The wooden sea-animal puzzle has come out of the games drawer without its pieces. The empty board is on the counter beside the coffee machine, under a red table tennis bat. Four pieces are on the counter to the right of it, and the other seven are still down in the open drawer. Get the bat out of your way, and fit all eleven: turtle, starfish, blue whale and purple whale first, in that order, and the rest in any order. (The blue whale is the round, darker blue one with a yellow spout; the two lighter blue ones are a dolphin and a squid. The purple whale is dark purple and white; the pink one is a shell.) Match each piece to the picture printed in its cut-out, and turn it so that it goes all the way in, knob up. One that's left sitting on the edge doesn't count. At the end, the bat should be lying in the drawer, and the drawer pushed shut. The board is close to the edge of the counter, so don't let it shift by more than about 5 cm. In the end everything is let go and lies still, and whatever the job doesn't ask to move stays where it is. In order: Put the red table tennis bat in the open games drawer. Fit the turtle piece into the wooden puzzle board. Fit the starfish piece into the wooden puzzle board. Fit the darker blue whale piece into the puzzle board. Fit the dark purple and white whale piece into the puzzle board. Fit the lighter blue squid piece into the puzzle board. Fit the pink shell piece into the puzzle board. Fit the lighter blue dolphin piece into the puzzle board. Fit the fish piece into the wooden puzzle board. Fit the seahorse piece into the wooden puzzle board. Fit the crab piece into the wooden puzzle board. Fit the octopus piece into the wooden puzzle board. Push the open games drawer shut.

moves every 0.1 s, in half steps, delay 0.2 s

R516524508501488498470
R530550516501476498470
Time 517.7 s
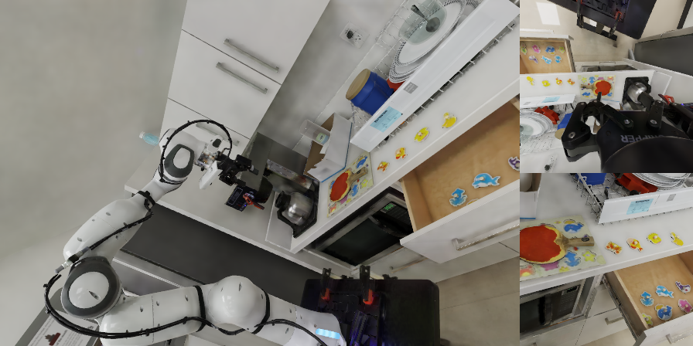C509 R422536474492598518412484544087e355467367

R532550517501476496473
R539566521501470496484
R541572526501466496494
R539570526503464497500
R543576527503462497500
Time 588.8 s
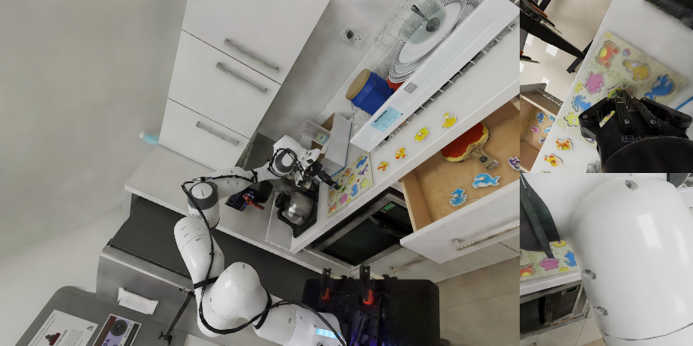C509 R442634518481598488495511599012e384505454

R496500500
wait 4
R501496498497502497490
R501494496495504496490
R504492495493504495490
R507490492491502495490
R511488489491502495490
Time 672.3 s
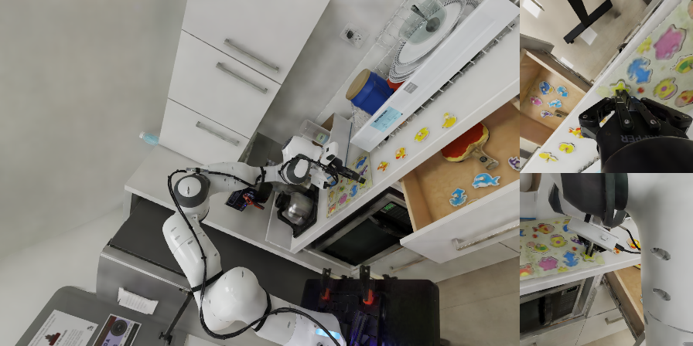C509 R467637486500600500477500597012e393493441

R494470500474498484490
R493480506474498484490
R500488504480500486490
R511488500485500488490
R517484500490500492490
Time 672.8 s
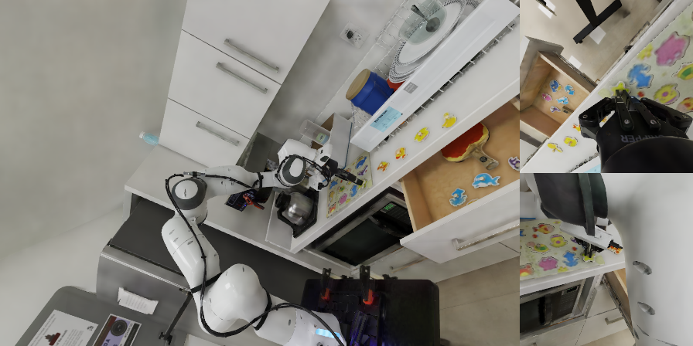C509 R464636485505599489476512596012e388493443

R519482501494500493490
R519482501493500495490
R517482500493500495490
R513484505495500496490
R509486510
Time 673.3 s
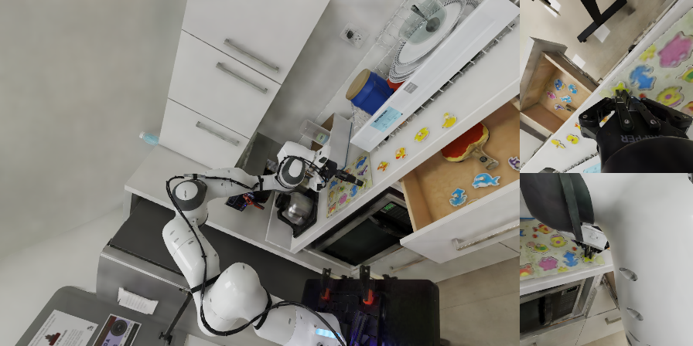C509 R465636484508599486476516596012e386494445

R503490510
R500496504
hold
hold
hold
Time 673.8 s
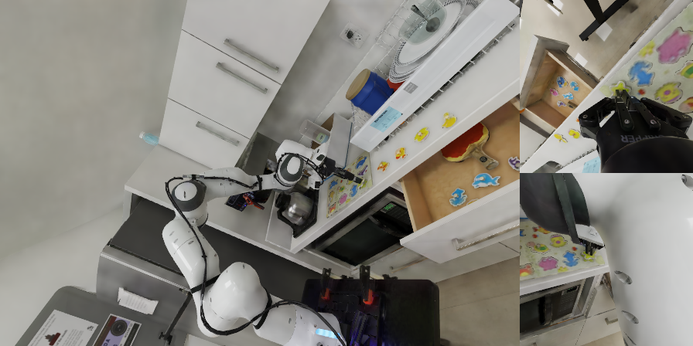C509 R466634485509598485476517596012e385494445

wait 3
R501504503
R502508505
R502510505
R502512505
R502514505
R502512505
R502512507
R502510507
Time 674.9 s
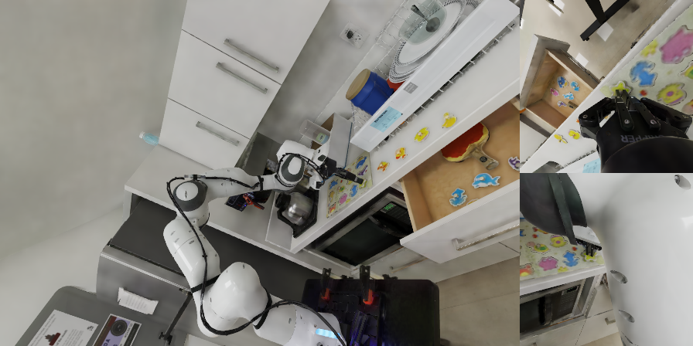C509 R466635485509598483476518595012e385495446

R501508509
R501506509
R501506509
R501506509
R501506509
R501504509
R502504507
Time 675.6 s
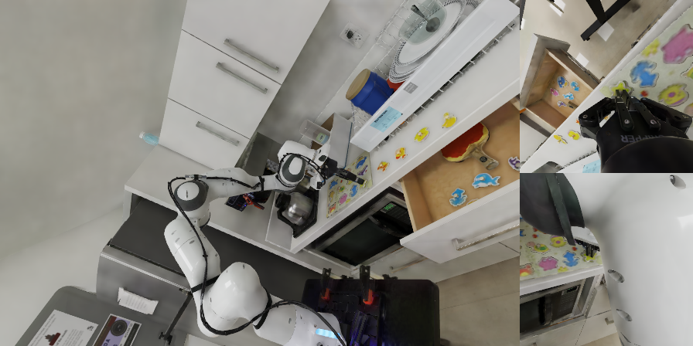C509 R466636485509598483476519595012e385496447

R502502505
hold
hold
hold
R497500501
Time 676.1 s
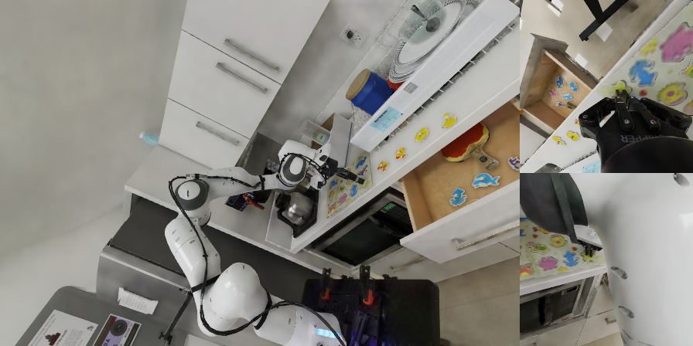C509 R466637486509598485476517596012e386496447

R497500503
R496500505
R493500506
R493500506
R493500506
R493500506
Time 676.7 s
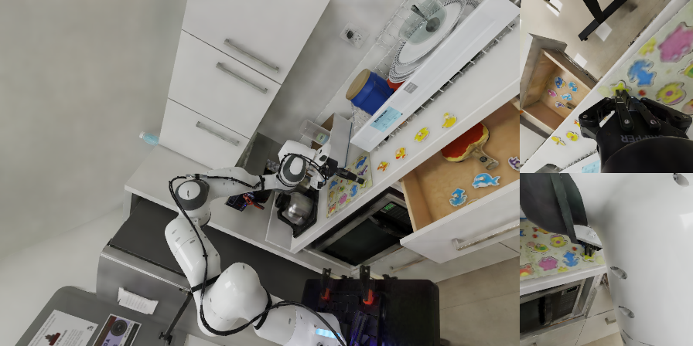C509 R466637486509598485476517596012e386496447

R493500506
R493500506
R494500504
R494500504
R497500503
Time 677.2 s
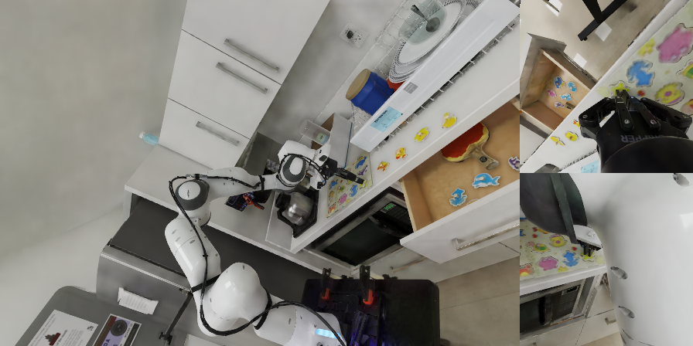C509 R466637487509599485476516596012e386496447

hold
hold
hold
hold
hold
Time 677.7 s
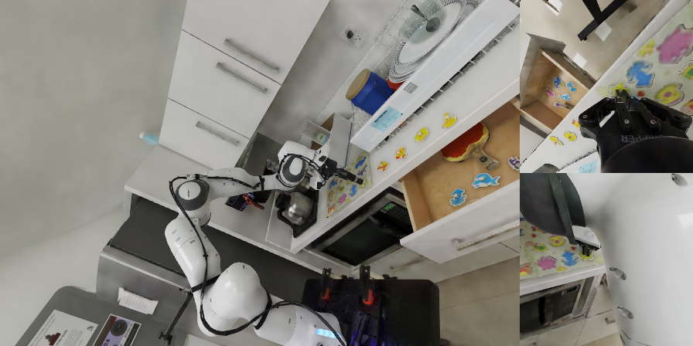C509 R465637488509599485476516596012e386496447

hold
R501500498500500500514
R502500501500500500514
R502492501500500500514
R502482501500500500506
R500466500
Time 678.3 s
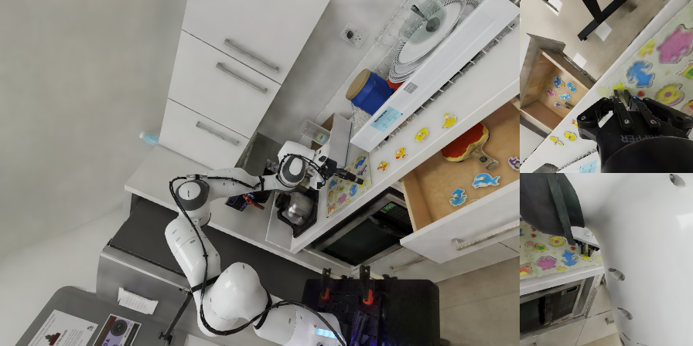C509 R465637488509598485476517596026e385496447

R498452499
R494458498
R491466496
R490476494
R491482490
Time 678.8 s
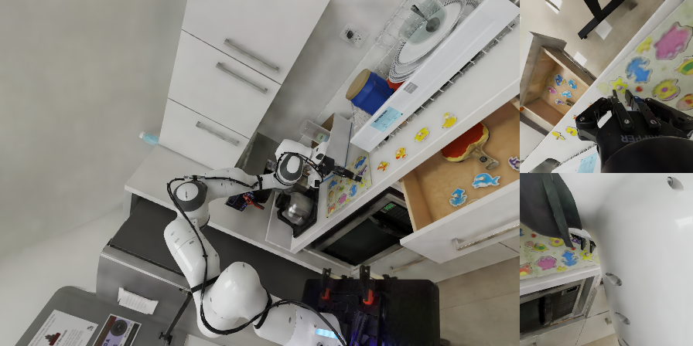C509 R466633489510598486476517596026e384495447

R491484490
R493486491
R493488491
R495494490
R497498492
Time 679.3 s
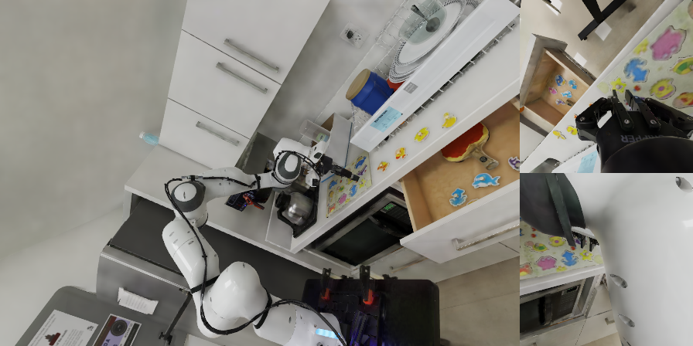C509 R466631489509598485476517596026e384494446

R498500495
hold
hold
R503504503
R503502503
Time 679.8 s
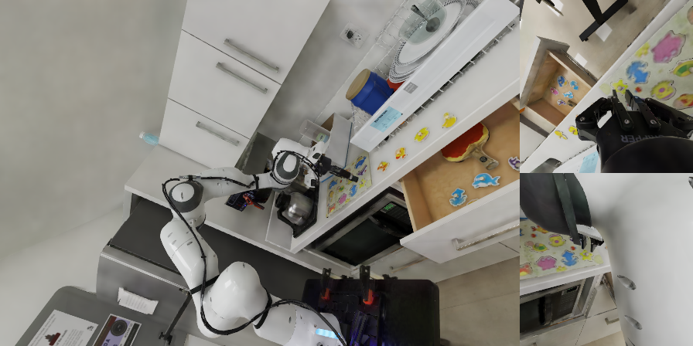C509 R465630487509598485476517596026e384492444

R503502503
R503502503
R503502503
R503502503
R503502503
R503502503
R505502504
R503500503
R503500503
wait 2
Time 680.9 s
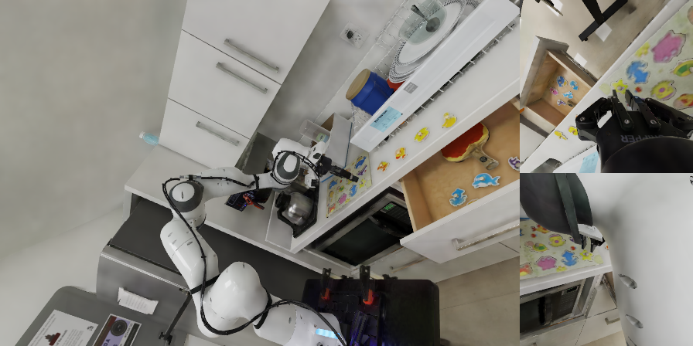C509 R465630488509599485476516596026e384492444

R513488477499494502506
R523474451501490503506
R523474451501490503505
R526476431502486505500
R523482419504482506500
R523490406503478508500
R513492426502482505500
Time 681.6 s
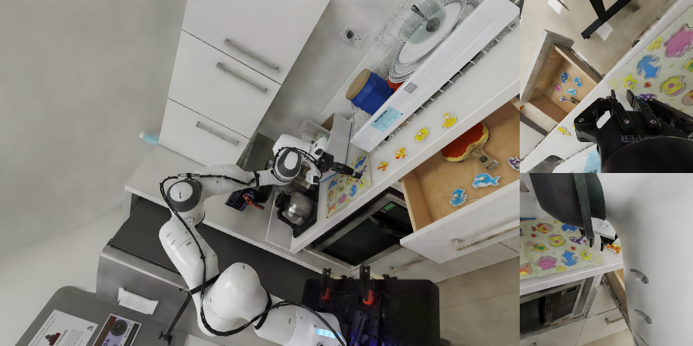C509 R471628480509599486472516595032e387490441

R511494425502482505500
R511494425504480506500
R516496414503478508500
R511496431504482506500
R512494430504482506500
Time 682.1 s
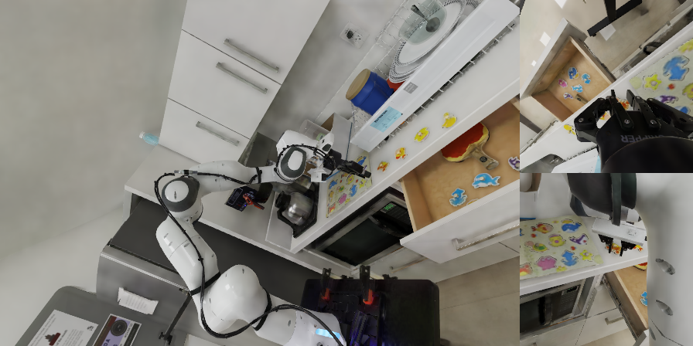C509 R477628466508599487463515592032e392487436

R513494428504480506500
R516496418506478507500
R510496435504482506500
R513496432506482507500
R514496430506480507500
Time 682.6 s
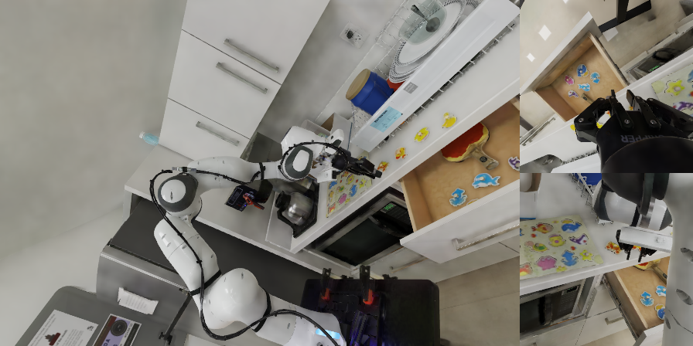C509 R483628452506599489454513588032e397485430

R518496419506476507500
R511498438505482504500
R512502434507484505500
R512506434507484505500
R518510425507482505500
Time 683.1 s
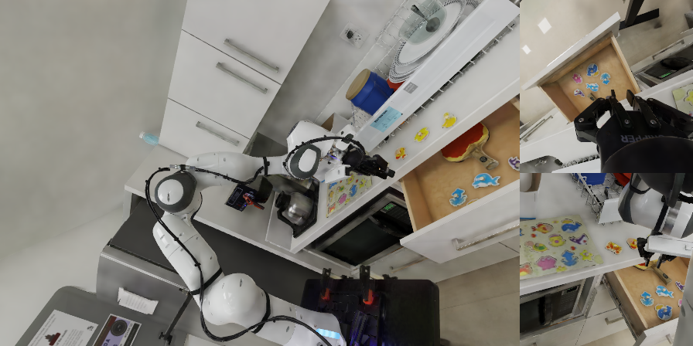C509 R489627439505599490446511583032e402484424

R511508442507486503500
R514520441507486503500
R513530443507482503500
R517542434507480505500
R514538447505484504500
